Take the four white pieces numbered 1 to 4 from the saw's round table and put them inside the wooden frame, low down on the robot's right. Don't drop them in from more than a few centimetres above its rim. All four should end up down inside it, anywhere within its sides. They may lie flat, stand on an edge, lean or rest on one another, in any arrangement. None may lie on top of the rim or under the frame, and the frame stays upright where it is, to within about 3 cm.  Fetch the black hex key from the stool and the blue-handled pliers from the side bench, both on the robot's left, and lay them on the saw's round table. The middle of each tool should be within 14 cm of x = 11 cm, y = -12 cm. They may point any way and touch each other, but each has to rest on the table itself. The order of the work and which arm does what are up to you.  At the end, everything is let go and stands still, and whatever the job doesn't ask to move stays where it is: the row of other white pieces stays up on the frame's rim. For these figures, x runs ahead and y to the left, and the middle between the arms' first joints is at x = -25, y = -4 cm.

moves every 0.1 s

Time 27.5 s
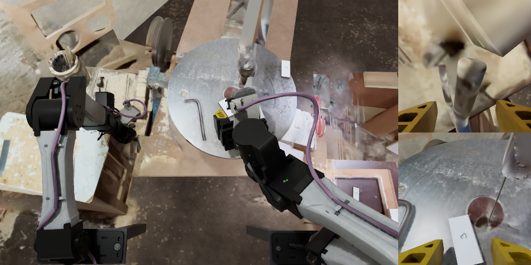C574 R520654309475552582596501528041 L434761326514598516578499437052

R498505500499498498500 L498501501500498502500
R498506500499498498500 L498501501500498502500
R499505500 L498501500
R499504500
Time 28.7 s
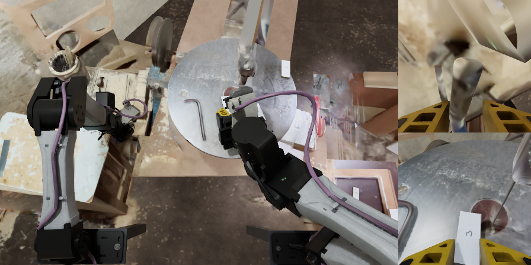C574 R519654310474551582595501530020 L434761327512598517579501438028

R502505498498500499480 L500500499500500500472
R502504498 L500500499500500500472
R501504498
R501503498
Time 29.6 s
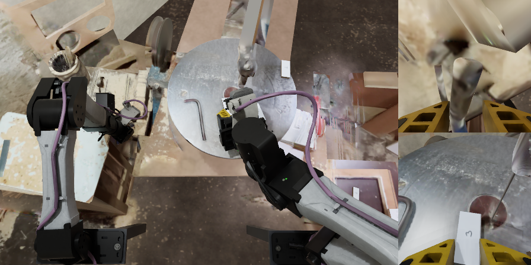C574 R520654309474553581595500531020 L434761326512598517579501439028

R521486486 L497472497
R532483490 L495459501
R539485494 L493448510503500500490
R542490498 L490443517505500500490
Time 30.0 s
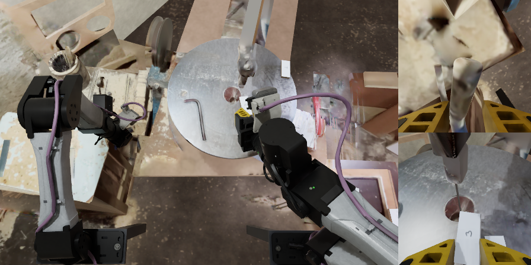C574 R531648308476551583596502527020 L434753320512598513579498439028

R539493499499497498490 L486444519505500500490
R537495501498495497490 L482448522504501500490
R535496502499494498490 L480451522
R534497501499493498490 L480453522
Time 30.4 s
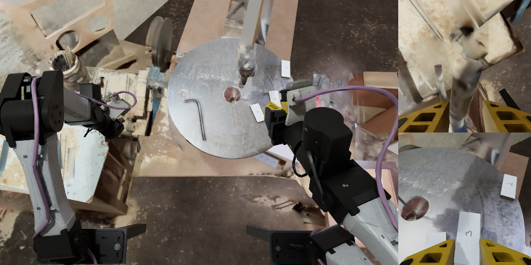C574 R547646310480553583597501523020 L429740325511598516580501440028

R533496501500492499490 L479453525
R531498499501492500490 L479452529502502499490
R531499498501491500490 L479451531502502498490
R529501495501492500490 L483449529502502498490
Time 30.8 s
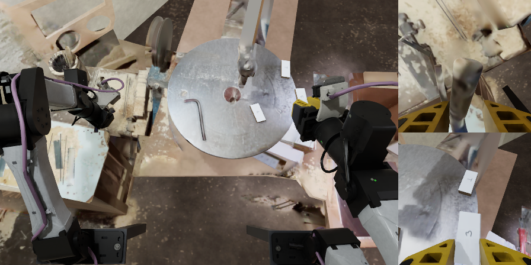C574 R562647311481554582598501522020 L422730331510598515580501441028

R529504494500493499490 L488446527501503498490
R527510491499494499490 L498443521501503498490
R527515490498496499490 L506440519501502498490
R527519489497497499490 L510439517501502498490
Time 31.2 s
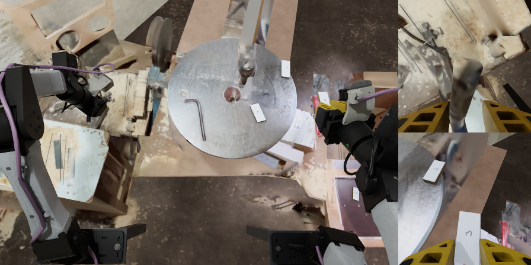C574 R576649310483556581598501520020 L420719336511598514580500440028

R526523486496498499490 L515440515
R524524485496498499490 L521441514
R523526483497499499490 L524442511501500498490
R521527482497499499490 L525442509
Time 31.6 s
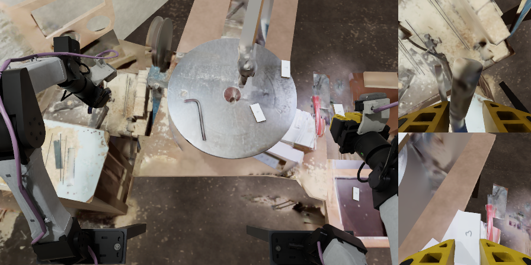C574 R587658305488561579599501514020 L426707339512599512579499438028

R521528482497500499490 L525442509502498498490
R520526483498500499490 L525443508503498498490
R520526483499501498490 L527443507503498498490
R520526483499501498490 L528443507504498498490
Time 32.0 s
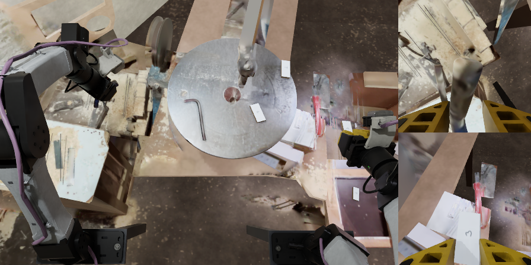C574 R595667299492565575600503508020 L434698339512599511579497438028

R520525484498501498490 L529444506504498498490
R521525484498502497490 L529444505504498497490
R520525483497502497490 L529444505505498497490
R519527482497503497490 L529444504505498497490
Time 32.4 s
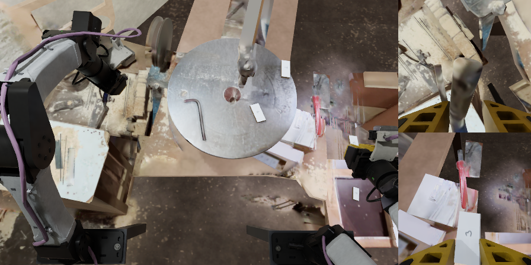C574 R604678291499571571600503499020 L444687340514598512579497438028

R520528482496503498490 L531444503505499497490
R520528482495503498490 L532444503506499496490
R521528481494503498490 L532444503506499496490
R521528481494504497490 L532445502505498496490
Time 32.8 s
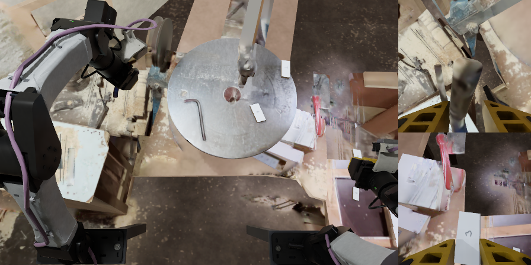C574 R611688284502576565600504492020 L454677339515598512578496438028

R523530479493504497490 L532444502505498496490
R523530479492504497490 L532445501505498496490
R524530479492504497490 L533445499505498496490
R526528481493504496490 L533445498505498497490
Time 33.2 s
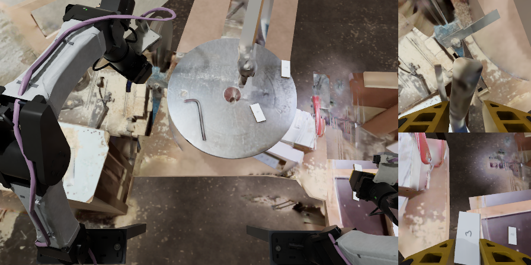C574 R616698277504581558599505485020 L464669339516598513578495438028

R529527481494504496490 L533446498505498497490
R528528481494504496490 L532448497504498498490
R527529480494503497490 L531452497503498498490
R525530480495502497490 L531458496502498499490
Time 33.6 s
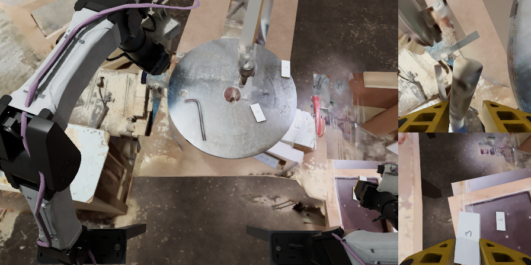C574 R624708270508585552597504478020 L476657339519597517578496437028

R524531480495502497490 L532467495
R523532480497500497490 L533478493499497501490
R521532481498499498490 L534482492498497501490
R521533481499498498490 L535486492499497501490
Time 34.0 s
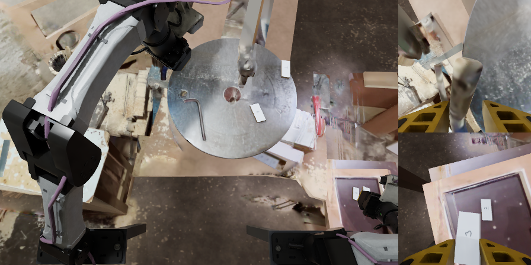C574 R633720262511587547596502473020 L490649338519597517577496437028

R519533482500497498490 L535488493
R516534483501496498490 L531499493
R513533484501496499490 L528508494
R506522492502495500490 L516507498501497500490
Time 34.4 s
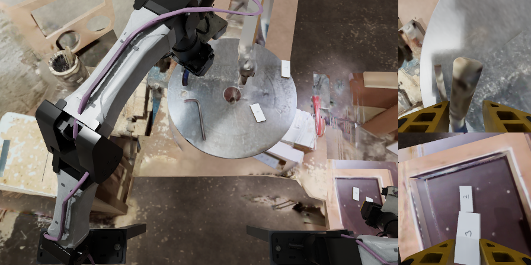C574 R640731256513588545596500472020 L501651335519597515577495437028

R503520495503495500490 L508507503502497500490
R501519497503496501490 L502507505503497499490
R499521497503497502490 L501507506503498499490
R496517498503497503490 L501502506504499499490
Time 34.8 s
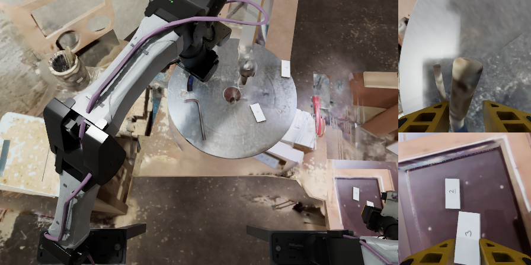C574 R644738253515588545596498474020 L504655334518597514578495438028

R495514500503497502490 L500498506504499499490
R494512501503497502490 L500498507503499499490
R492512503503498503490 L499498507503499499490
R491511502503498503490 L499498507503499499490
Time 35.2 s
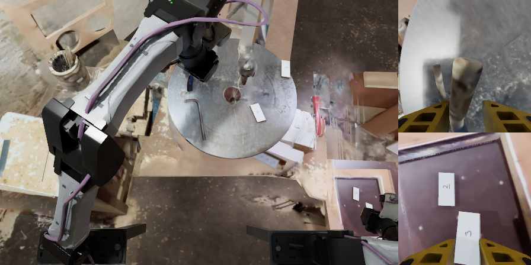C574 R645742251515588545597497475020 L504655334518597515578495438028

R492510503503498503490 L500498506503499499490
R492510502503499503490 L501498506503499499490
R492510502503499503490 L501498506503499499490
R491509503503499503490 L501498506
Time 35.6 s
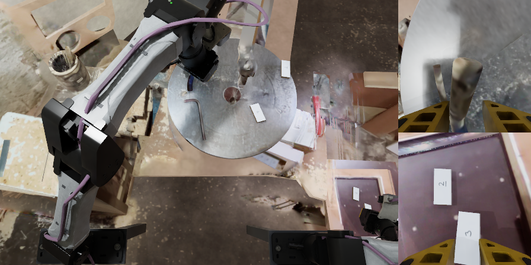C574 R646744251515588545597497474020 L504655335519597516578495438028

R491506503503498503517 L501498505502500500521
R491503504503498503517 L499498502501500500521
R491502504503498503515 L498499500500500501519
R489502504503499504500 L497499497
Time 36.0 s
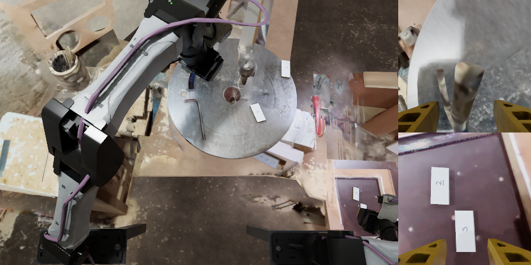C574 R646745251515588545597496475035 L505655337519596519578496438048

R489502504503499504500 L497500495
R489502504503499504500 L497500495
R491502503502499503500 L498500496
R493501502 L498499496
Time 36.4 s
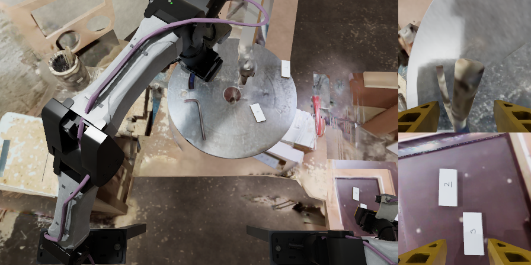C574 R644746252513587547597499476035 L504655336519597518579497438048

R496500501 L499499498
hold
L501498501
L501498501
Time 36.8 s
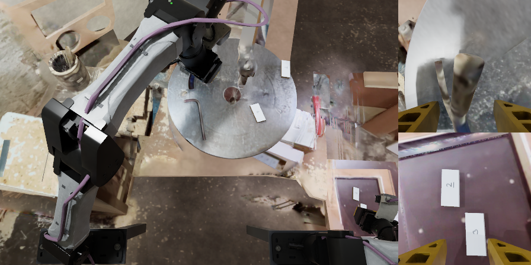C574 R644746252512587548597500476035 L503656335518597517579496438048

L501498501
L501499501
L501499501
L501499501
L501499501
hold
L501499501
R502489499 L501496501
R502477499 L501494501
R500464501 L500490500
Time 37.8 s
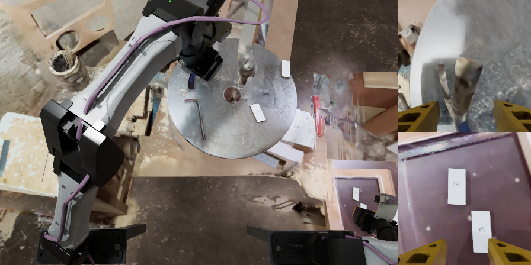C574 R642743252510587548597502476035 L504653336519596519579497438048

R505454502501499498500 L498491498
R502454509501498497500 L497489495498499501500
R493458514502497498500 L495488493497499502500
R484463520503496499506 L491486490497498502500
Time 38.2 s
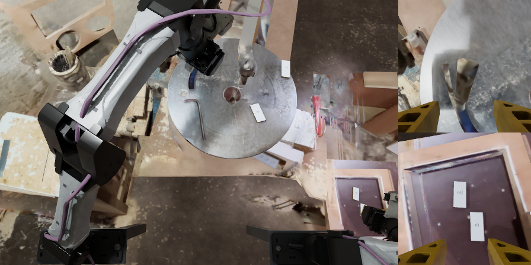C574 R642732253512587548597499477035 L504648337520596521579497438048

R480464524504495500506 L488484487497497502500
R481465525505495500500 L482486484497497502500
R485464525505496499500 L478479484499496501500
R486464526505496498500 L474473484501496500500
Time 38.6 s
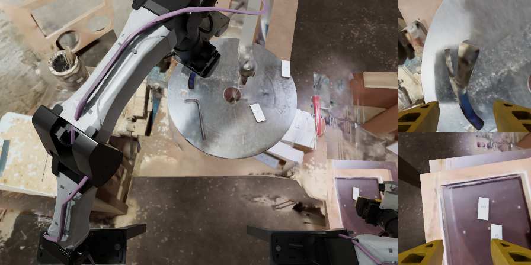C574 R632721261507585552599500486041 L501645333518597518580496440048

R484465526505496499500 L472468485502495499500
R482466526506496500500 L472469485503495499500
R481466526506496500500 L473474485502496499500
R480467526506496500500 L472479485502496499500
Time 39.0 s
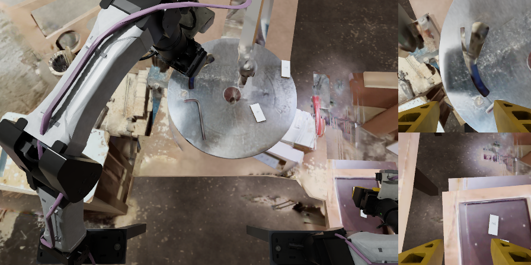C574 R626711268505583556600499493041 L493638330519596521582497443048

R480467527506496501500 L472481486502496499500
R480467526506496501500 L472482487502496499500
R479467526506496501500 L473481488503496499500
R477467525506495502500 L473483488504496499500
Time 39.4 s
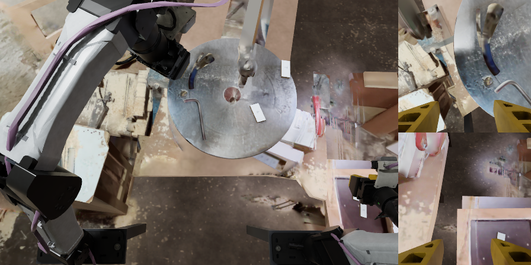C574 R619701277501580560600498501041 L485634326518596522585497447048

R476468524506495502500 L472486487504497499500
R476468523505496503500 L471487488504497499500
R474468522505496503500 L471487490504497499500
R474468522505496503500 L472489490504498499500
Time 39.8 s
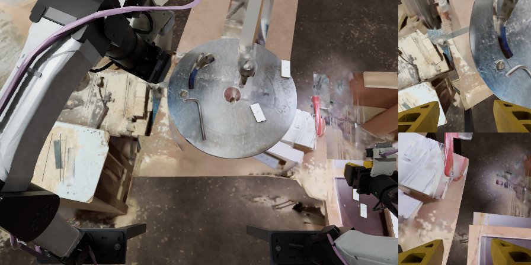C574 R611692284496577564600498509041 L476631323517595525587497452048

R474468521505496503500 L472491489504498499500
R473469520504497503500 L472492488504499499500
R473469519504497503500 L472492488504499499500
R474468519504497503500 L473492489505499499500
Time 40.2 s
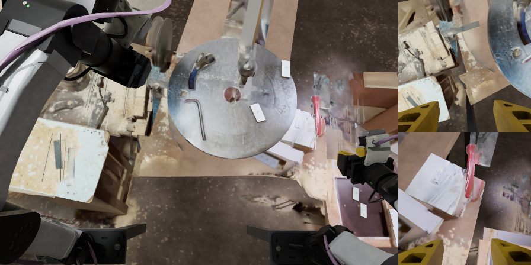C574 R602682290489574567599499517041 L466630321515595527590498456048

R475468518504498503500 L474493488504499499500
R477466519504498502500 L475494488504499498500
R479463521504498501500 L475494488504499498500
R481462521504499500500 L475495487504500498500
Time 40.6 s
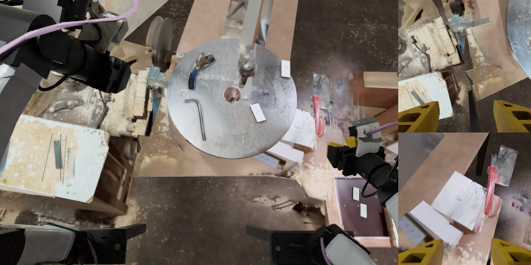C574 R591674295482571568597501525041 L457629318514594530592499460048

R481462519504499500500 L476495487504500498500
R480463517504500500500 L476495487504500498500
R480462517504500500500 L476496487503500498500
R479462517504501500500 L477497487503501499500
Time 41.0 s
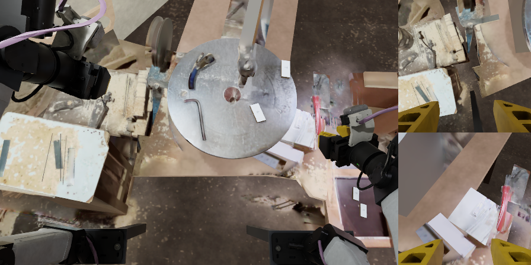C574 R582665300476569568595502531041 L448628315513593533593500464048

R479461517505501499500 L477497486503501499500
R478461516505501499500 L478498485503501499500
R477461515505502499500 L478497485503501498500
R476462514505503499500 L478498485503502498500
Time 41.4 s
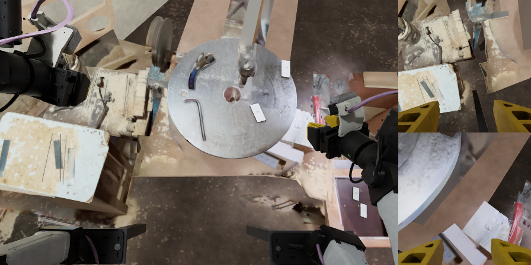C574 R573658302472568568593503536041 L440627312512593535594500466048

R474463513505505499500 L478498486503502498500
R473466511504506499500 L479499485502502498500
R473467511505507499500 L479499485502502498500
R473470510505509499500 L480500484502503499500
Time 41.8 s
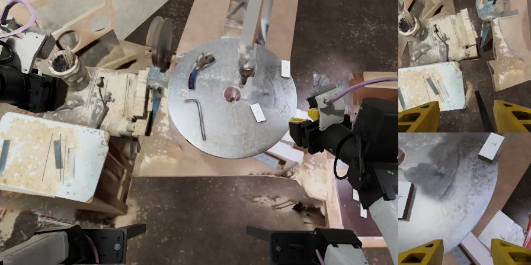C574 R558651304469569566592503540041 L429626309511592538595501470048

R472472508506509499500 L481501483501503499500
R485475509506510499500 L491501485501504498500
R488477508507510500500 L500501489500505498500
R488478508508510500500 L506502491500505498500
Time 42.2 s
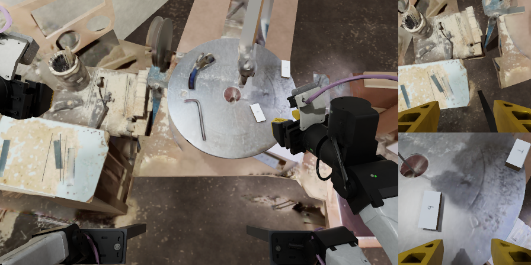C574 R550650303471570565592502539041 L424626307511592539595501470048

R484479507508508501500 L507502493500504498500
R489478509508507501500 L506502493500503498500
R494478510509508502500 L506501493500503498500
R494479511509508502500 L505500494
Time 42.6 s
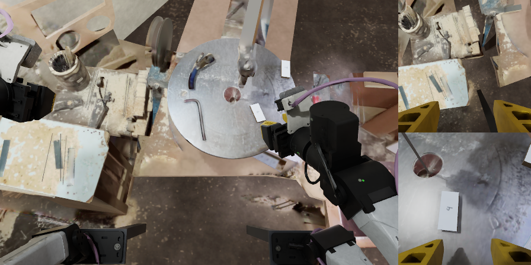C574 R544650301472571565592502538041 L425626305513591538595500468048

R492480510509507502500 L504500497
R493480510509506502500 L502501498
R494481511509506502500
R493481511509506502500
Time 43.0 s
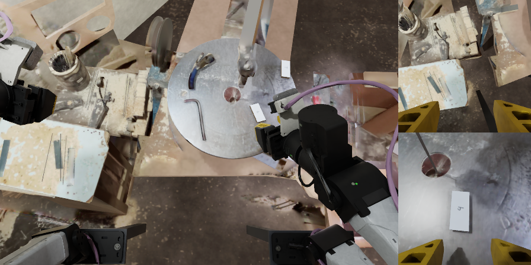C574 R542650300473571565593501537041 L426626305514591538594500467048

R493482511509505502500
R493482511509505503500
R497481512509506503500
R498481513509505503500
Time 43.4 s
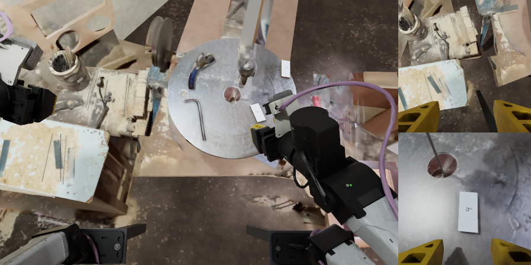C574 R539651299473571565593501537041 L426626305514591538594499467048

R500481513509505503500
R500481512509505503500
R500481512509504503500
R500481512509504503500
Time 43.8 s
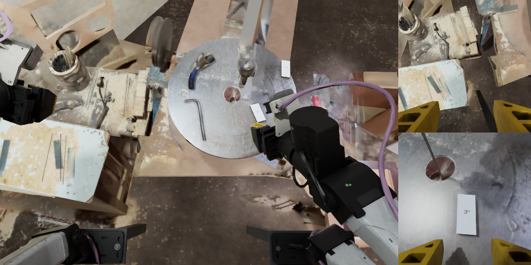C574 R540650300474570566593500536041 L426626305514591538594499467048

R499483510508503502500
R499486507506502502500
R499489504504501502500
R500491503503501501500
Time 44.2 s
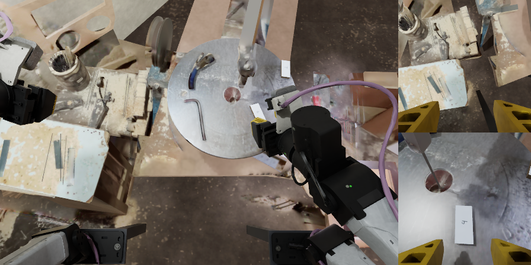C574 R539647302475566571594500533041 L426626305514591538594499467048

R499494502
R500497501
hold
R500502499
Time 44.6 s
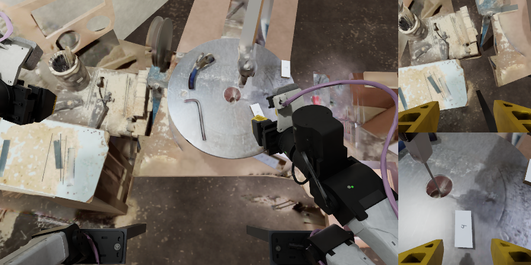C574 R539646303475565572594500533041 L426626305514591538594499467048

R500502499
R500502499
R500502499
hold
hold
R500502499
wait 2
R497508503
R495514506
R495515507
R496518507499499500500
R497518507
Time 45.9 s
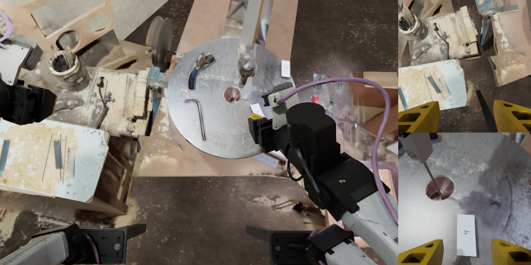C574 R538648305475565572594500533041 L426626305514591538594499467048

R497518507
R498517507
R498515506
R499514505
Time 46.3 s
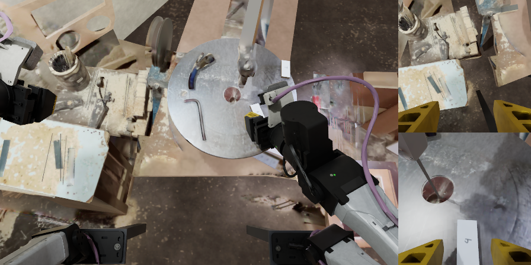C574 R537651307475565572594500533041 L426626305514591538594499467048

R499514504
R499515504
R499514503
R500512502
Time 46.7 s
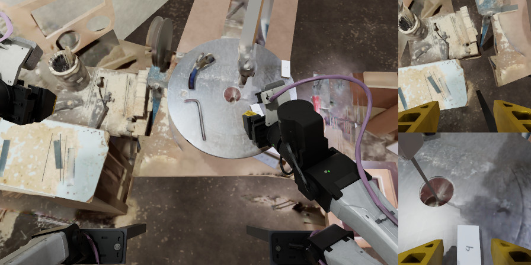C574 R536653308475564572594500533041 L426626305514591538594499467048

R502510500
R502510500
R502510499
R501511498
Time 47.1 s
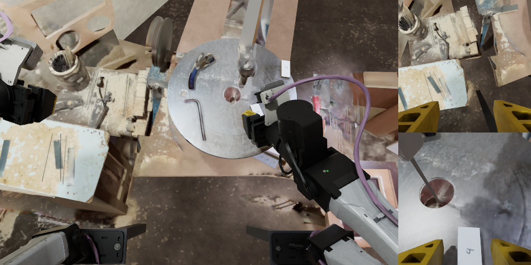C574 R536654309474564572594500533041 L426626305514591538594500467048

R502509498
R501505499
hold
hold
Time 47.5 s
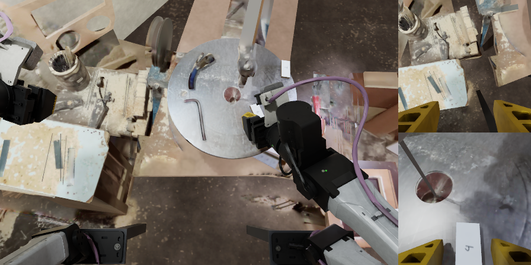C574 R536655308474565571594500534041 L426626305514591538594500467048

hold
hold
R500501500500500500460
R500501500500500500460
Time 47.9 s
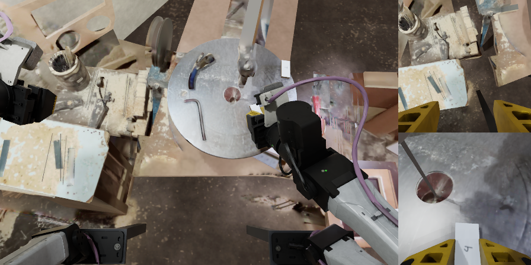C574 R536655308474565571594500534019 L426626305514591538594500467048

R500501500500500500481
R500500500499500500482
R500500499499500500482
R500500499
R501500500
R501500499
R500500500
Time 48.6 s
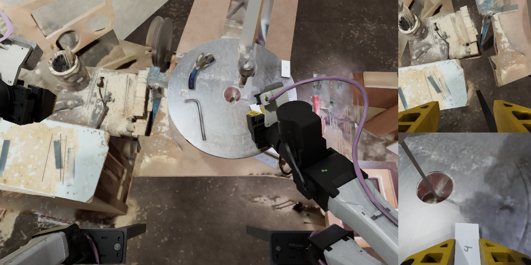C574 R536655308474565571594501534019 L426626305514591538594500467048

R507492495
R513484491
R525480489
R533476491501501499490
